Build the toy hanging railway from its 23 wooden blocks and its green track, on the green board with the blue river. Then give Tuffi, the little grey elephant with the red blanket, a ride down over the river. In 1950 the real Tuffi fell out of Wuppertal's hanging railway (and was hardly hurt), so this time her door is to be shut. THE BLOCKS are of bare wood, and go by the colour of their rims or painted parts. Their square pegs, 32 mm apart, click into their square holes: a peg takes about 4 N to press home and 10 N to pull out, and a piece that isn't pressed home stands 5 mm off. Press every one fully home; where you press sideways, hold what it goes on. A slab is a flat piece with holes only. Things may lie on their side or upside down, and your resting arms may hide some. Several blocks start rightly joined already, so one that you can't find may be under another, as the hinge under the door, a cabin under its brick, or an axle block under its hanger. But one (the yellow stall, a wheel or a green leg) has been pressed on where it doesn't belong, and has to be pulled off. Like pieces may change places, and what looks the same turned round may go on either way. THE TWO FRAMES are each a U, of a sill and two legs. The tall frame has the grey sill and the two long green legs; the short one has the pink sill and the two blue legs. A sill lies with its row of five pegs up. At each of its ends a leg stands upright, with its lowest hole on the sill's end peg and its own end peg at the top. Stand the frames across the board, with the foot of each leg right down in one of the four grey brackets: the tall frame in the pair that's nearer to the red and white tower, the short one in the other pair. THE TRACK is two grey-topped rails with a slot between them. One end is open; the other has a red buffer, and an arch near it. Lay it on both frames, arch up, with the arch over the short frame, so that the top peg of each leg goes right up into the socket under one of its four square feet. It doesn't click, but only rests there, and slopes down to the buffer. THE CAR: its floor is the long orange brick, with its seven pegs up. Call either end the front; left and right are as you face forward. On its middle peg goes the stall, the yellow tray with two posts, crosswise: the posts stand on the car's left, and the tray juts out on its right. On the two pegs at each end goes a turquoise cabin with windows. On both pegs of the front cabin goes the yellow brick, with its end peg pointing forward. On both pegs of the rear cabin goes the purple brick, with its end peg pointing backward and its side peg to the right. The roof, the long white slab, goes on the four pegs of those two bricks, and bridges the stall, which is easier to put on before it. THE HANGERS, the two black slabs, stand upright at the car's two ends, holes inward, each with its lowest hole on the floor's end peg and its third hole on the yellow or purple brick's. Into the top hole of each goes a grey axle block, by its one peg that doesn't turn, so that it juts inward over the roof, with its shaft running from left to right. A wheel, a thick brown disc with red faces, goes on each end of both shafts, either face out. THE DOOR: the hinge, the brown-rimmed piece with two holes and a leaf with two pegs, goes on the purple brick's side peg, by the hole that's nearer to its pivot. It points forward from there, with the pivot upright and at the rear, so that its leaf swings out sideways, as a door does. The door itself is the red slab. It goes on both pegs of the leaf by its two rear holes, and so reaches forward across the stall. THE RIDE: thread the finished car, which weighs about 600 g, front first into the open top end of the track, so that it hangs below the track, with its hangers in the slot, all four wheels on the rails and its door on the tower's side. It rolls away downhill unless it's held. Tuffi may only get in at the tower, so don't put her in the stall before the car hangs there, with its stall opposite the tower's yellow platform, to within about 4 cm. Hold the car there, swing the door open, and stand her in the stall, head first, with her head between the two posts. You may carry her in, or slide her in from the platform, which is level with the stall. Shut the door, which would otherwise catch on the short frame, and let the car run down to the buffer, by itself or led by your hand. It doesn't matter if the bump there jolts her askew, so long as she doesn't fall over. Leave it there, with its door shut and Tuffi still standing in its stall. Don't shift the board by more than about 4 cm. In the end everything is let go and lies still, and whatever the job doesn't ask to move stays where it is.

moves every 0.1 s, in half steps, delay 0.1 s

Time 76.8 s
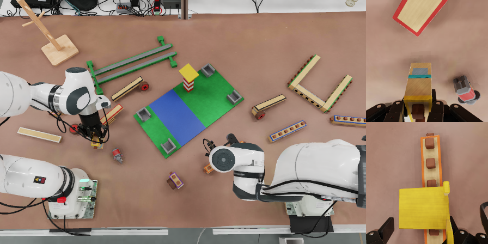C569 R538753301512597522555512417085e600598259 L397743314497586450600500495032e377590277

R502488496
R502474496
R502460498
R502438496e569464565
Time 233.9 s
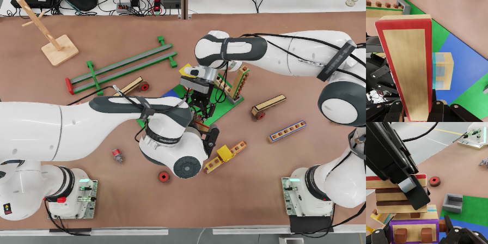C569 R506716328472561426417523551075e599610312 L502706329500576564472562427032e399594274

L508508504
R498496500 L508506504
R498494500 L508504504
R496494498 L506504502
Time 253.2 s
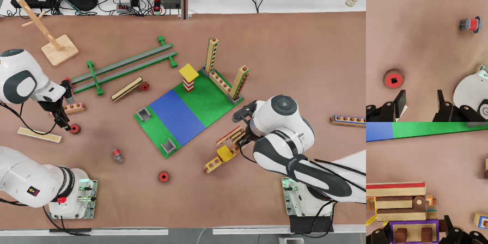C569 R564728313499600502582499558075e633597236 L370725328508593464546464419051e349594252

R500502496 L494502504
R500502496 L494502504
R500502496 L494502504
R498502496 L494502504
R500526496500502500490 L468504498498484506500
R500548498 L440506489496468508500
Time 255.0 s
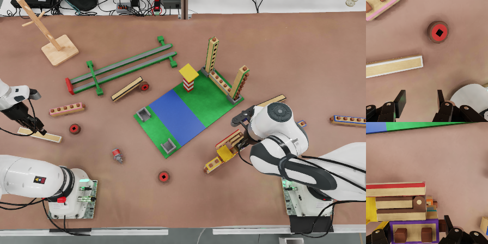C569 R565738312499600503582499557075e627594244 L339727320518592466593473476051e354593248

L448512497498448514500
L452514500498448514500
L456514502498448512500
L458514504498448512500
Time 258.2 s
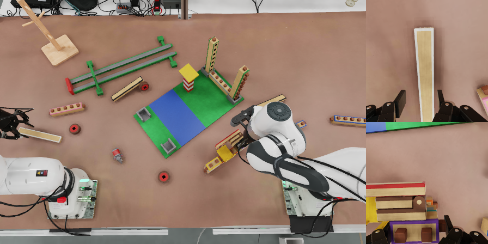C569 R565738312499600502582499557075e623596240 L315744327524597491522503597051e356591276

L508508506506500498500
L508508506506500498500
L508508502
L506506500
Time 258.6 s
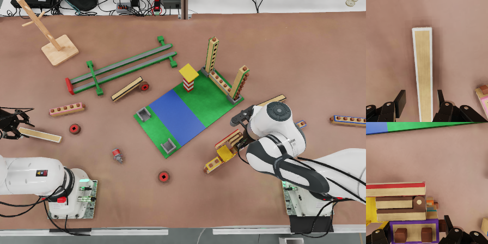C569 R564738312499600502582499557075e624596240 L316744327525597493522501597051e356591276

L504504500
hold
hold
hold
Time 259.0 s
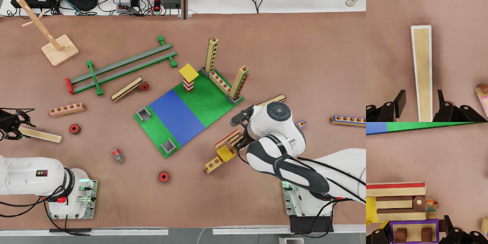C569 R564738312499600502582499557075e623597240 L316745327525597494522500597051e356591276

hold
R498504500502502502490
R494506500504504504490
R494508502504504504490
R498510504
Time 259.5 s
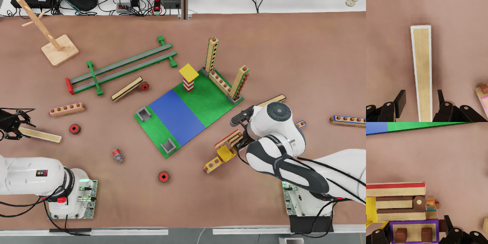C569 R564738312498600502582500557075e623597240 L316745327525597494522500597051e356591276

R500512506
R502512506
R504512506
R504512504e492498510
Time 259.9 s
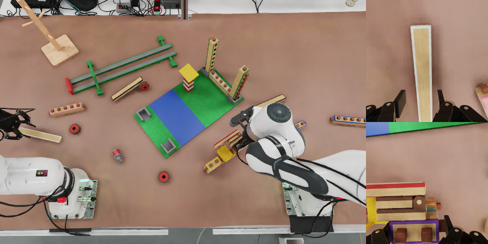C569 R563738312498600503583500556075e623597239 L316745327525597494522500597051e356591276

R504512504e492496510
R504510502
R502508500
R500506498
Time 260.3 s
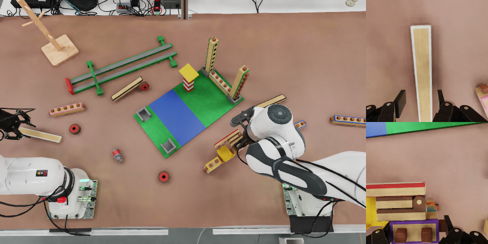C569 R564739313498600505583499556075e623597239 L316745327525597494522500597051e356591276

R496504496
R496504496
R496504496
R496502496
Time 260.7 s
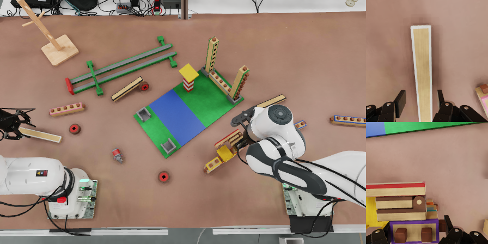C569 R564739313497600505583499555075e623597240 L316745327525597494522500597051e356591276

R496500498
R496498500
R496498500
R496496500
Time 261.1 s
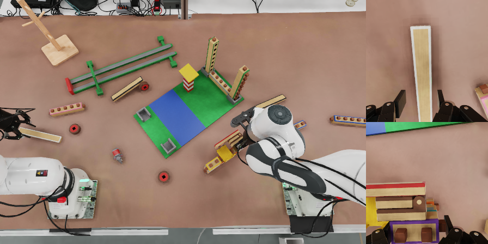C569 R564740312497600504583500556075e622596241 L316745327525597494522500597051e356591276

R496496500
R494498502
R494498502
R496500500
R498502500
hold
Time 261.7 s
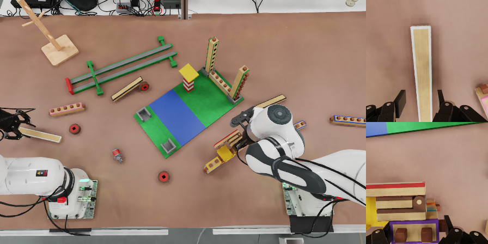C569 R563740312497600504583500556075e622596241 L316745327525597494522500597051e356591276

R498504500
R498506500
R500506500
R500506500e486504498
R500506500e486504496
R500504502
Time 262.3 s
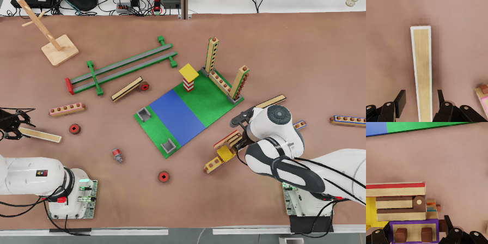C569 R563740312497600504583500556075e622596242 L316745327525597494522500597051e356591277

R500504500
R500504500
R500504500
R500506500
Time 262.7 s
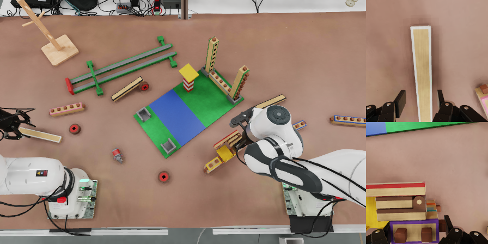C569 R563741312497600504583500556075e621596241 L316745327525597494522500597051e356591277

R500506500
R500506500
R500504500e490502498
Re490504496
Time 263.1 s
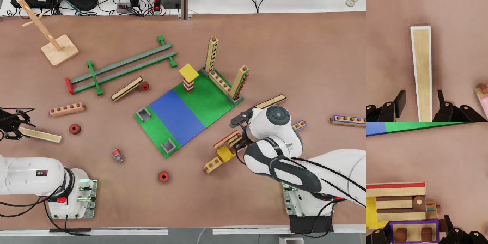C569 R563741312497600504583500556075e620596242 L316745327525597494522500597051e356591277

hold
hold
R500504500
R500510500
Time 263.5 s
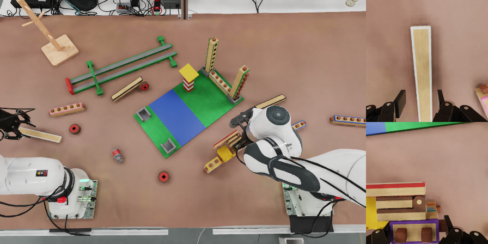C569 R563742312497600504583500556075e619596242 L316745327525597494522500597051e356591277

R500518500
R500526500
R502534498498500498490
R502538498
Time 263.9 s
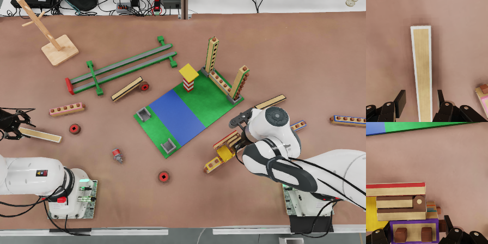C569 R563743313497600506583499556075e618596243 L316745327525597494522500597051e356591277

R506540490494500496490
R514544478492500494490e473488560
R520544468490498494490e479490550
R524542458488498492490
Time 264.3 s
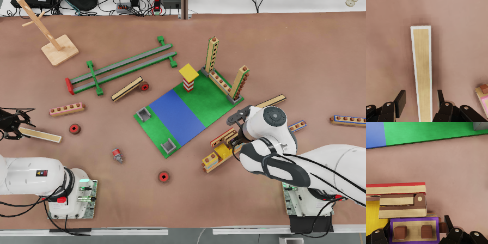C569 R559743318495599510583499555076e614596246 L316745327525597494522500597051e356591277

R530540454486498492490
R535540450486498494490
R535540448484498494490
R537540448484500494490
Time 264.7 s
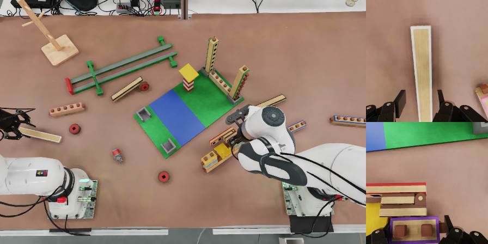C569 R559744319495599511583498556075e613596247 L316745327525597494522500597051e356591277

R537540448484500492490e498494526
R537540446484500492490
R537526446484500492490
R537512446482500494490
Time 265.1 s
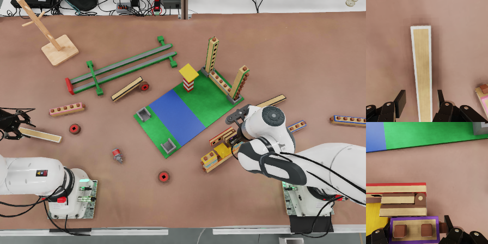C569 R559744319495599511583498556075e613596248 L316745327525597494522500597051e356591277

R537504446482498494490
R537494448484500494490
R532494454490500494490e525516438
R528494466496500494490
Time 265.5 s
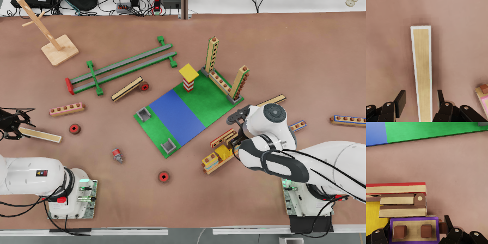C569 R560744316494600505583502555075e614596247 L316745327525597494522500597051e356591277

R526494478500498494514
R526494486502498494512
R524494492502498494512
R524494496502500494507
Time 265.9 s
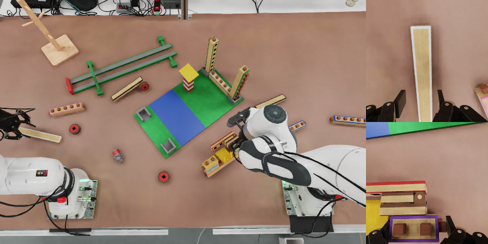C569 R560744313495600502583503556084e615596245 L316745327525597494522500597051e356591277

R522492502504500496500
R518490508506500496500
R510492510506500498500
R504494508
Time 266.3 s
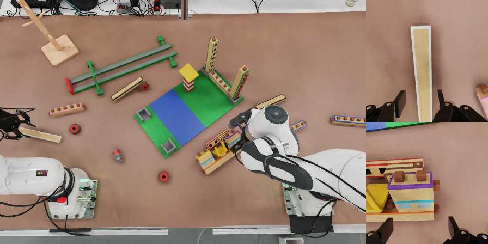C569 R563744312497600502583501556087e616597242 L316745327525597494522500597051e356591277

R500498504
hold
R498502498
R498504496
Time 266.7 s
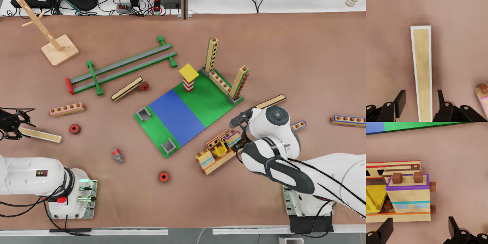C569 R563743313497600504583500556087e617598239 L316745327525597494522500597051e356591277

R498504496
R498504498
R498504498
R498504498
R498504498
R498504498
R498504498
R498504498
R498504498
R498502498
hold
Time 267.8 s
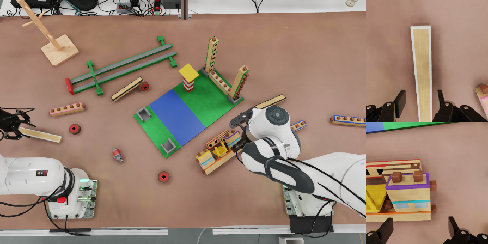C569 R564743312498600504583500556087e617598240 L316745327525597494522500597051e356591277

R496500502
R496498504
R496498504
R496498504
R496498504
R496480504
R496460504
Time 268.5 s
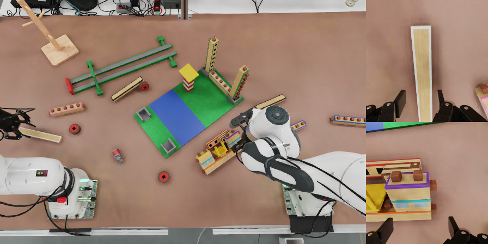C569 R564743312497600503583501556087e617598240 L316745327525597494522500597051e356591277

R492436496496492502500
R492414488494484502500
R488408480490470506500
R486410472488460510500
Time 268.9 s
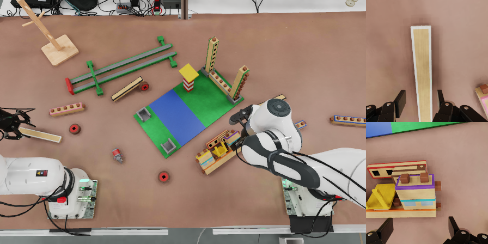C569 R561737312494600497582507556087e620598239 L316745327525597494522500597051e356591277

R484422468486454512489
R482436466482452512489
R478448466480450512484
R472456466478450512494
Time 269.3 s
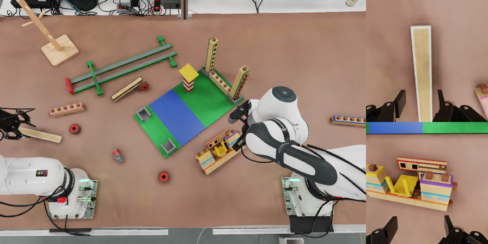C569 R557727308489598486569518570076e625598236 L316745327525597494522500597051e356591277

R466464466474450512488
R460470466472450512494
R454476470470448512488
R452480472468448512494
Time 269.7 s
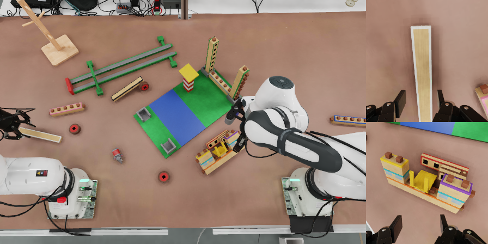C569 R553722305487596474551529581063e625596242 L316745327525597494522500597051e356591277

R452482476466450512488
R450484479466450512494
R450486483468450512493
R448486483468450512500
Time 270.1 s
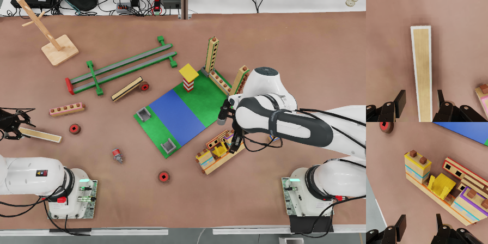C569 R547720303489591460530542586051e622592258 L316745327525597494522500597051e356591277

R446488485470448512500
R446490485470448510500
R444494489472448508500
R444498489472448506500
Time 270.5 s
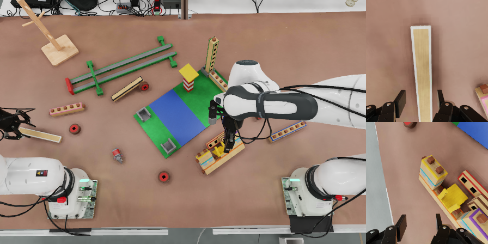C569 R540720302494585447509553584050e618592278 L316745327525597494522500597051e356591277

R440500491474448504500
R438502491474448504500
R436504491476448500500
R436508493478448498500
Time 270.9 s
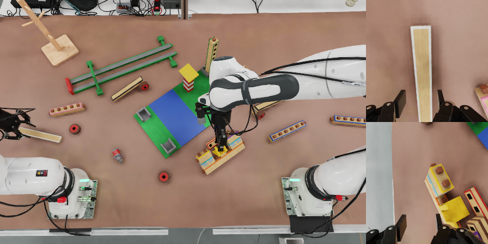C569 R533721304506579439490561578050e613598299 L316745327525597494522500597051e356591277

R436510495480450494500
R438514499482452490500
R438516505484454486500
R436516509486456484500
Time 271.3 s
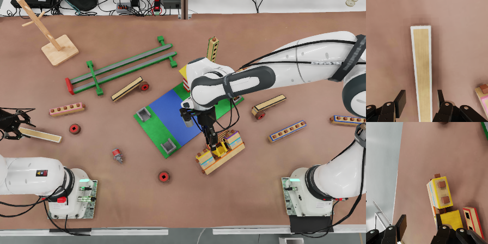C569 R526725304521573435474568568050e604610316 L316745327525597494522500597051e356591277

R434518513486458482500
R432518515488458480500
R436520513490462478500
R438522511492464478500
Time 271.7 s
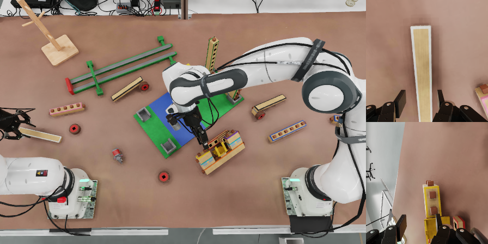C569 R519730307539566436467575557050e591627324 L316745327525597494522500597051e356591277

R452510506494474484500
R470506496496482488500
R488498490498488492500
R500490488500490494500
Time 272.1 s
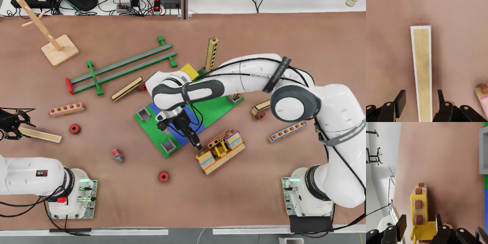C569 R513737307551560439467580550050e578644324 L316745327525597494522500597051e356591277

R504484488502490496500
R506480486502490498500
R508480484504490498500
R510482482504490498500
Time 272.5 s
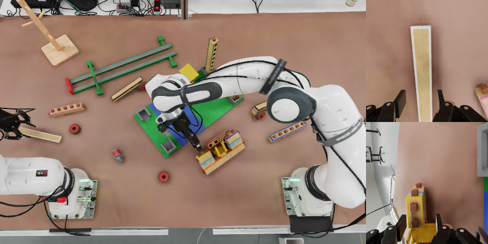C569 R514740306553559438467581549050e577647325 L316745327525597494522500597051e356591277

R512484478504492498500
R512486478504492500500
R508484482504492500500
R504480486504494502500
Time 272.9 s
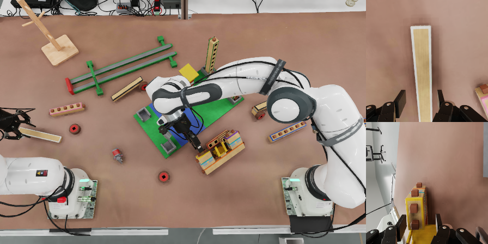C569 R515741305554558439468581548050e577647325 L316745327525597494522500597051e356591277

R502476490504494502500
R500476492506494502500
R500474492506494502500
R500474492506494502500
R502476492506494502500
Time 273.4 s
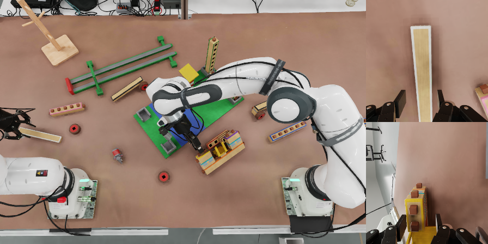C569 R515741304554558439468582548050e577646324 L316745327525597494522500597051e356591277

R502478494504494502500
R504484496
R504494500
hold
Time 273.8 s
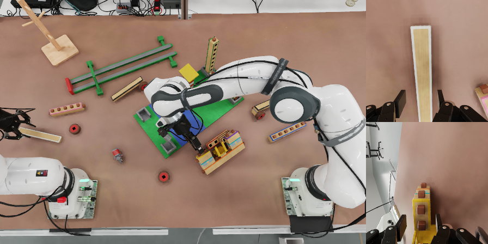C569 R515738303555559442466580549050e578644324 L316745327525597494522500597051e356591277

R502506500
R500508500
R498506502
R498504504
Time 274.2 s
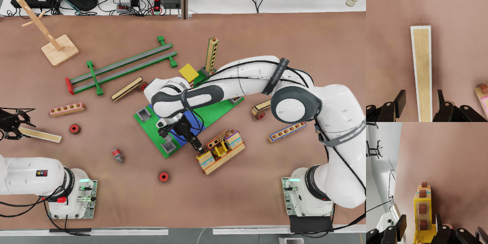C569 R516738303556560442465580549050e578643323 L316745327525597494522500597051e356591277

R498502502
R496502502
R496502500
R496502498
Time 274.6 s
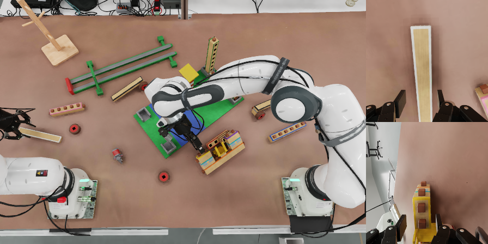C569 R516738303555560442466580549050e578643324 L316745327525597494522500597051e356591277

R496502498
R494502498
R494502498
R494500498
R494500498
R494498500
R494498498
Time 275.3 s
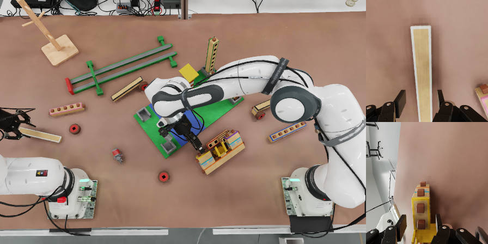C569 R516739303555559442466580549050e578643324 L316745327525597494522500597051e356591277

R496498498
R498498496
R500498496
R500498498
